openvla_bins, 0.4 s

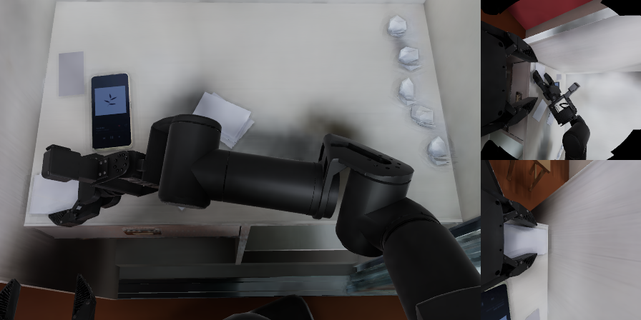R -341 62 844, -79 22 58, -2 -94 33, 74. L -286 174 679, -9 -79 60, 100 -6 6, 92. Camera 846, 3 -33 -94

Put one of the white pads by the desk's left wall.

121 129 132 128 128 128 145 128 128 128 128 128 128 218
